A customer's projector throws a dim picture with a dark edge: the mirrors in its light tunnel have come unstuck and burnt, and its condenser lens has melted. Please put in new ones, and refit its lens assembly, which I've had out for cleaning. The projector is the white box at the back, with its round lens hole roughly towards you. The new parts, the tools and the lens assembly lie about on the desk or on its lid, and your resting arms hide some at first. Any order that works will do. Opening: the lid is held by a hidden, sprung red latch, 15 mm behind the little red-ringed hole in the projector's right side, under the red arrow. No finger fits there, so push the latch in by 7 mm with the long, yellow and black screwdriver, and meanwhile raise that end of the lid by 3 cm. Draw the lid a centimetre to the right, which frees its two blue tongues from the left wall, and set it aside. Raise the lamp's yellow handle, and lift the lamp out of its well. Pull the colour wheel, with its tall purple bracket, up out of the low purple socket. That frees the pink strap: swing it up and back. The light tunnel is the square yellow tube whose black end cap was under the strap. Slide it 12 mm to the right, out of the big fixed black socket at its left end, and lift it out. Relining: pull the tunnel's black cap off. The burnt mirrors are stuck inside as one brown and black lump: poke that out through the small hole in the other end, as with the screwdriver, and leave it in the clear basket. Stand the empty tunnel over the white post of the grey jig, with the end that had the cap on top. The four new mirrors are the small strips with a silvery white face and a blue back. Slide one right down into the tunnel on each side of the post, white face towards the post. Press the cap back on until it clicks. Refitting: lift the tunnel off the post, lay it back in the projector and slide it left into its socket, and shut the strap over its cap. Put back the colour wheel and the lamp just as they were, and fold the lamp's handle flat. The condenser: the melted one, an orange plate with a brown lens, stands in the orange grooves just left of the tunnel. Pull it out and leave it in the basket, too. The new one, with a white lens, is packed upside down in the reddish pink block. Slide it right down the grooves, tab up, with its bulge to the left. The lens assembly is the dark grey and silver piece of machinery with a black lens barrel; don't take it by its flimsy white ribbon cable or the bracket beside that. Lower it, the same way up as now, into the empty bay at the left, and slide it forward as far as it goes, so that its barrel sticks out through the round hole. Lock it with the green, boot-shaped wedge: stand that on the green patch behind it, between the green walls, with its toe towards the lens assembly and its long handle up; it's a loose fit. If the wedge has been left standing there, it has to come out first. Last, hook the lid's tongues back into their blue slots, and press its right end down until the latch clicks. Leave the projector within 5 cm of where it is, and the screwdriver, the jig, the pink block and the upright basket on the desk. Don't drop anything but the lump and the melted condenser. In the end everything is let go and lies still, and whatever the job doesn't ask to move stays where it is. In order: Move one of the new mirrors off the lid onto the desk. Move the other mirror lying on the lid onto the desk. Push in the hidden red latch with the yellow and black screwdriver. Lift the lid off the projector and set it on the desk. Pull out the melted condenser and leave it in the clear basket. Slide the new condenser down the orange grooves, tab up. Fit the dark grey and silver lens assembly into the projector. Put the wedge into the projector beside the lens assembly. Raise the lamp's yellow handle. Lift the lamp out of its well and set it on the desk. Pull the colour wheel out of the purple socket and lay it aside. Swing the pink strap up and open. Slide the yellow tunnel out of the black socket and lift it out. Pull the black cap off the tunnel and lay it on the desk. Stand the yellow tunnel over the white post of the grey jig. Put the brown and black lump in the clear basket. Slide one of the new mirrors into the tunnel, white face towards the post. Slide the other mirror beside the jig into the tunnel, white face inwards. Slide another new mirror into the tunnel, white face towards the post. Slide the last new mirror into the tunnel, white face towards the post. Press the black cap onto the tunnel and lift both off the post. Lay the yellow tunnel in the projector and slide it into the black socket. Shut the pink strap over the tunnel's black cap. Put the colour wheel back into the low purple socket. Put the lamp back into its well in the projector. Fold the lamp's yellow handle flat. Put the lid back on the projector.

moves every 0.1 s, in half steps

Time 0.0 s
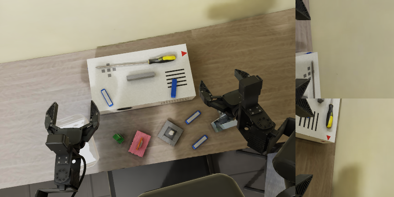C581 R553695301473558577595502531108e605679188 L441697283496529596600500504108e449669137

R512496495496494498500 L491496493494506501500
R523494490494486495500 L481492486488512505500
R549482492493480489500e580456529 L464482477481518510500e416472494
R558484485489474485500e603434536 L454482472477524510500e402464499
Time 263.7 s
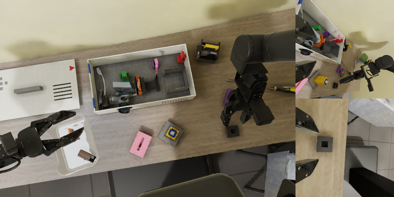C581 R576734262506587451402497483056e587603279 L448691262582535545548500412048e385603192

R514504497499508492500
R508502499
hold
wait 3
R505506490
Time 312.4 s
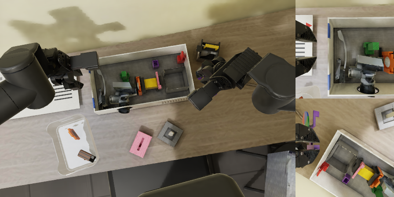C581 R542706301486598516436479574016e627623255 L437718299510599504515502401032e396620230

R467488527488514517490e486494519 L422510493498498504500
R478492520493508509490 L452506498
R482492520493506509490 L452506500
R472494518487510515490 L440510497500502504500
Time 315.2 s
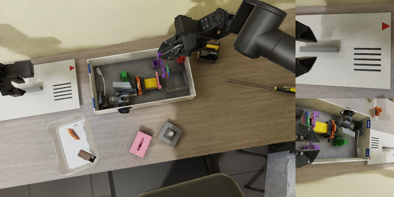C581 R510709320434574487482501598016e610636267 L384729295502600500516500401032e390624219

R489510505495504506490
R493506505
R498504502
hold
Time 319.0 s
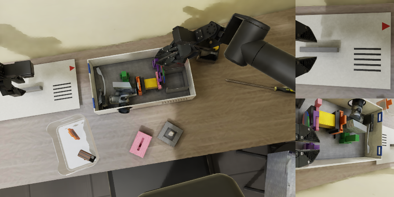C581 R508728322431571487483501599016e603647267 L384729295502600500516500401032e390624219

R498502496
R498502496
R498502496
R498502496
R498502496
R498502496
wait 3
R498500498500500500514
R498500498500500500509
R500500500500500500507
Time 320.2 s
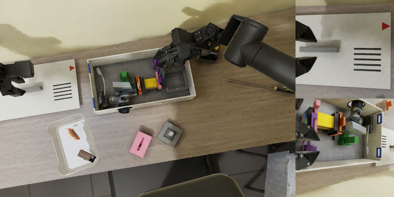C581 R507729320431571486482501598023e603647267 L384729295502600500516500401032e390624219

R505500507
R505498509
R505498509
R505500509
R515488509
R525478512
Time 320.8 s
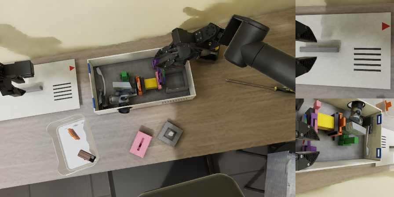C581 R508728320431571486482501598024e604646267 L384729295502600500516500401032e390624219

R539460516
R547448518
R556438523503506492500
R562434528503510484500
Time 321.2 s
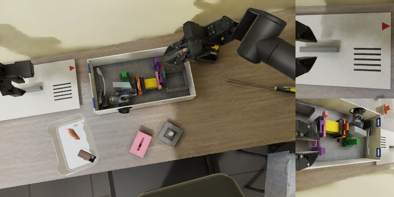C581 R517719321434574487484503599024e610641265 L384729295502600500516500401032e390624219

R568450528504514476500
R574474531507518470500
R576488527507520467500
R576490527505520466500
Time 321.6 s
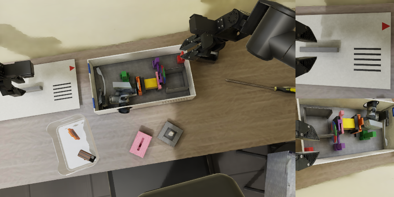C581 R532716325450586496497503600024e616632264 L384729295502600500516500401032e390624219

R574486527505518466500e503456508
R576488527505518466500e499458510
R572486527507516468500
R560488526506514474500
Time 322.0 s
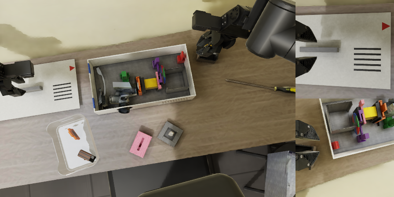C581 R546715328471596502509500600024e615626266 L384729295502600500516500401032e390624219

R544490520504512480500
R527492514503508488500
R523492514503506490500
R527492514503508488500
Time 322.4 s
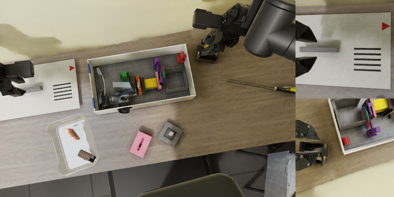C581 R552715330480598504514499599024e614624267 L384729295502600500516500401032e390624219

R527492514503508488500
R521492514505506492500
R519492512503504494500
R519492512503504492500
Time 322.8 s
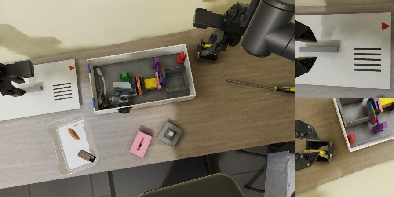C581 R555714330486599505516497599024e613624268 L384729295502600500516500401032e390624219

R521492514503506492500
R519494514503506494500
R517494512503504494500
R511494509
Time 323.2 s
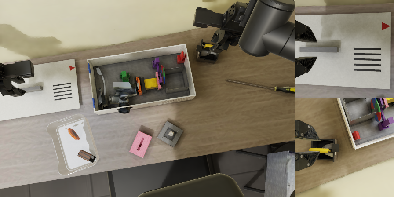C581 R557714331490599506518496598024e612623269 L384729295502600500516500401032e390624219

R505492509
R505492509
R505494509
R505494509
R505494509
R505494509
R505494509
R505496507
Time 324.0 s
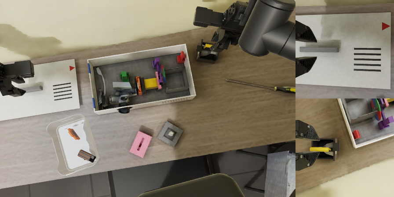C581 R558714332491599506518495598024e612623269 L384729295502600500516500401032e390624219

R504496504
R502498502
hold
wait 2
R500508504
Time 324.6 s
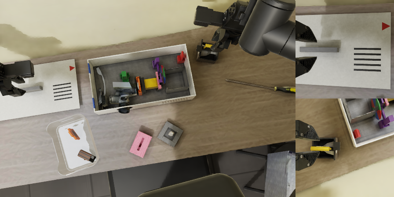C581 R558714332491599507519495598024e612623269 L384729295502600500516500401032e390624219

R498520504
R494536503
R492544503
R494544503
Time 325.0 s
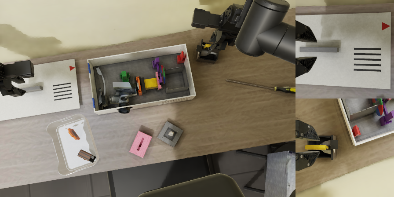C581 R557720334491599507519495598024e610626270 L384729295502600500516500401032e390624219

R496540502
R496530500
R496524500
R498512500500498502476
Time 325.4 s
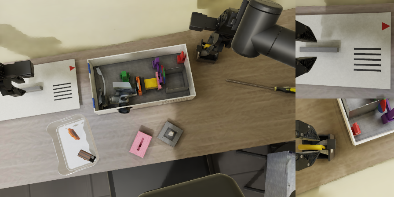C581 R557725334491599507519495598020e609628270 L384729295502600500516500401032e390624219

R498506500500498502476
R502502500500500500485
R500502498500500500490
R500502498500500500490
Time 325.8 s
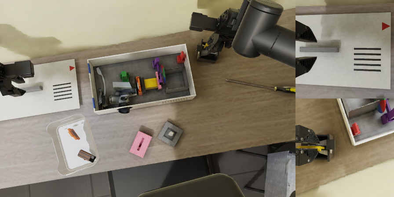C581 R556726334490599507518495598011e609629270 L384729295502600500516500401032e390624219

R500502498500500500490
R500476500
R500450498
R486412495502496500490
R475392486502492500490
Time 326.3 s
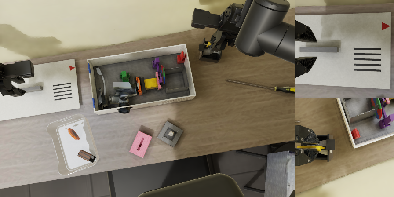C581 R556715331491599506517496598011e611623270 L384729295502600500516500401032e390624219

R458388476502488500490
R453392468504486500490
R440406454502482502490e496440504
R432414450502480502490e489442505
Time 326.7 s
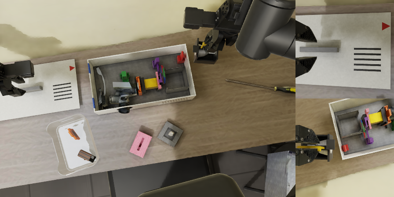C581 R546696323490599504508496600011e611614270 L384729295502600500516500401032e390624219

R438446454504480500490
R440476452504480500490
R444494449500482500490
R463496468500488500490
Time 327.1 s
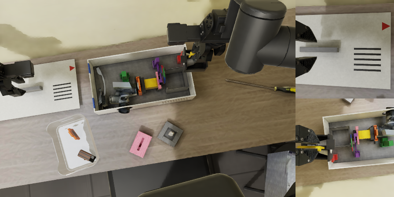C581 R535691313489599504495495600011e607610272 L384729295502600500516500401032e390624219

R466514475500490500490
R463530470502490500490e479504512
R458536458498488500490e477504512
R469526471500490500490
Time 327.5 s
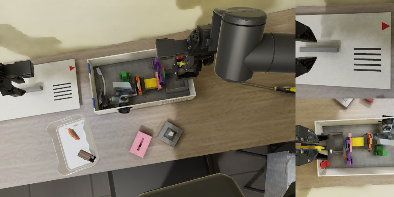C581 R528697308489599504489495599011e603612274 L384729295502600500516500401032e390624219

R480524482500492500490
R487526485
R489524491
R491520493500496500490
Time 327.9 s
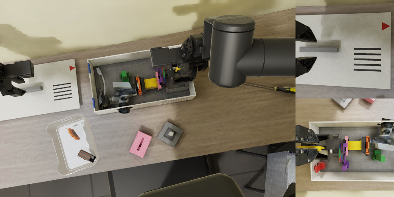C581 R526701305489599504486495599011e601614275 L384729295502600500516500401032e390624219

R492514495e494490503
R492512495e494488501
R494508499
R494510499
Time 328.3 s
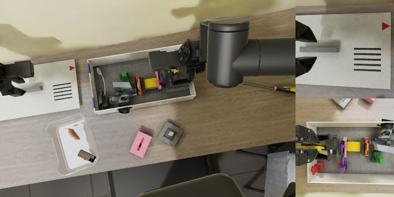C581 R525704304489599504485495599011e600613276 L384729295502600500516500401032e390624219

R494512495500498502490
R496508498
hold
hold
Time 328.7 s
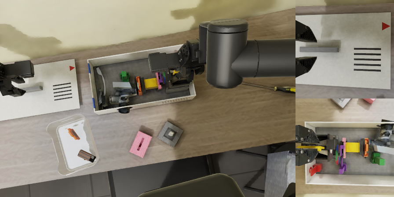C581 R524706304488599503484495599011e600614276 L384729295502600500516500401032e390624219

hold
R498504500
R498508500498498502490
R496512500
R500514502498500504490
R498514502
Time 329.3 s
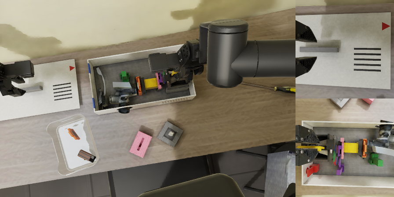C581 R524708304486599502483496598011e601615276 L384729295502600500516500401032e390624219

R500514502
R498514500
R498512500
R500514500
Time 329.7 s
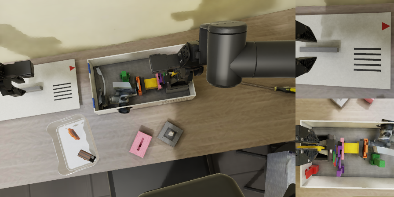C581 R524710304486599502483496599011e601617276 L384729295502600500516500401032e390624219

R498514502
R498514500
R498514500
R496514498
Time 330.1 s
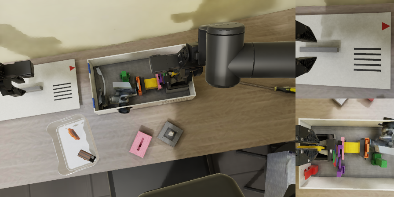C581 R524713304486599502484496599011e601618276 L384729295502600500516500401032e390624219

R496514498
R496514498
R496514498
R496514498
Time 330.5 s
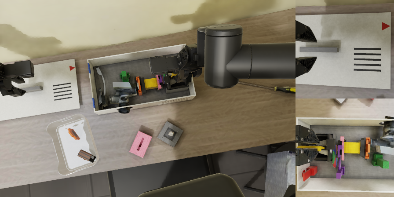C581 R524716304486599502484496599011e600620276 L384729295502600500516500401032e390624219

R496514498
R496514498
R496512498
R496512498
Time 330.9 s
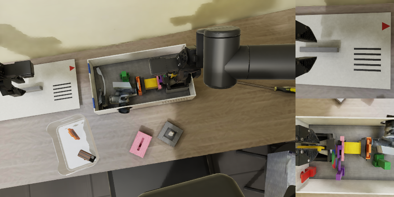C581 R524718304486599502484496599011e600621276 L384729295502600500516500401032e390624219

R496514498
R496514498
R496514498
R496514498
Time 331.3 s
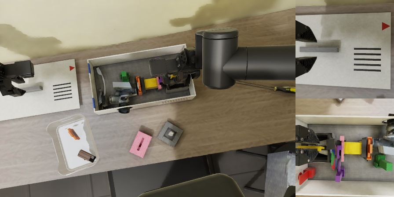C581 R524721304486599502484496599011e599622276 L384729295502600500516500401032e390624219

R496514498e494498503
R496514498e494498503
R496512500
R496512498
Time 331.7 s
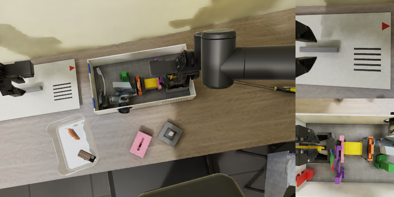C581 R524724304486599502484496599011e599623276 L384729295502600500516500401032e390624219

R496508498
R500500500
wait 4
R500500500500500500514
R500500500500500500511
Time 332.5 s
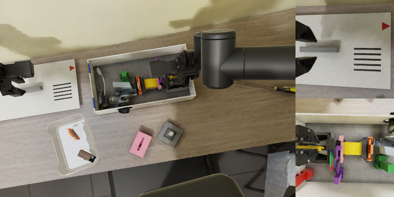C581 R523724304486599502483496599015e599623276 L384729295502600500516500401032e390624219

R500500500500500500509
hold
hold
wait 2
R500502496502500500500
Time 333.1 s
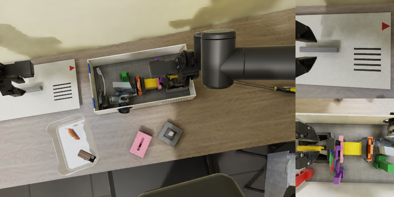C581 R523724304486599502483495598021e599623276 L384729295502600500516500401032e390624219

R503504492506502501500
R503504484506502501500
R502504480506500501500
R502504482506500501500
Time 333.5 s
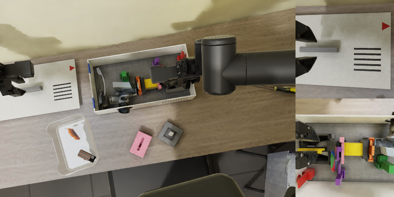C581 R524724303486599508484490598021e600624275 L384729295502600500516500401032e390624219

R501504486
R501506486502500500500
R501506486506500501500
R502508480506500501500
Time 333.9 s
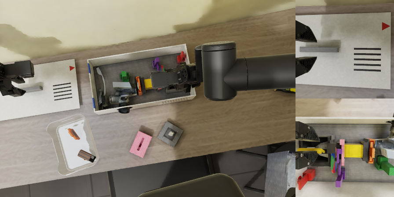C581 R525725301485598512485485598021e601626274 L384729295502600500516500401032e390624219

R502506482
R499506484502500500500
R501504486504500502500
R501504484504500502500
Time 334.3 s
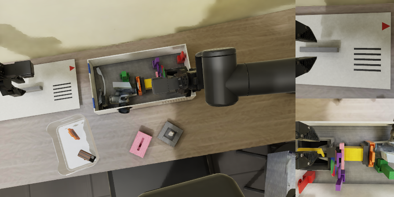C581 R525726299485598515485482597021e602628274 L384729295502600500516500401032e390624219

R501498490
R501492492e498484504
R500486496e497478506
R500488500
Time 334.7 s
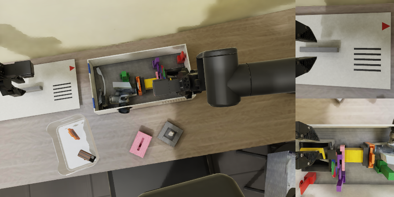C581 R525724298485598515486482597021e603626274 L384729295502600500516500401032e390624219

R500490500
R502488498
R502484498
R500488500
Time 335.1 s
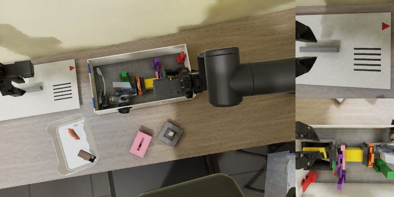C581 R526722298485598515485482597021e603625274 L384729295502600500516500401032e390624219

R498496500500500500479
R500498500500500500479e496490504
R500498500500500500487e496490504
hold
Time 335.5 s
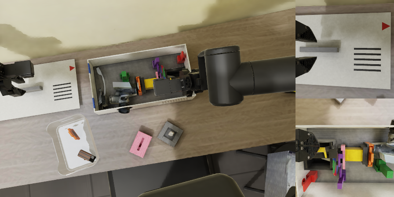C581 R526722298485598515485482597000e603623274 L384729295502600500516500401032e390624219

hold
hold
R498504500
R498508500
R498514500
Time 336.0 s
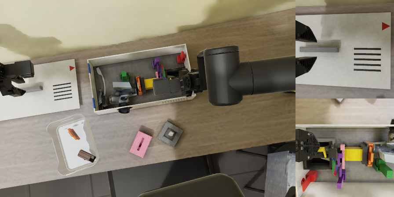C581 R525722298484598516485482597000e603624274 L384729295502600500516500401032e390624219

R500516500
R500514500
R500514498
R500514498
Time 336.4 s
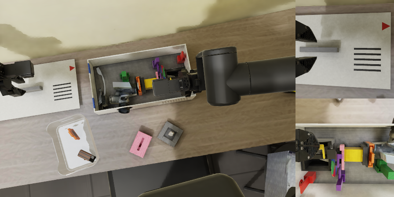C581 R525725298484598516485482597000e602625274 L384729295502600500516500401032e390624219

R500512496
R500512496
R500514496
R500514496
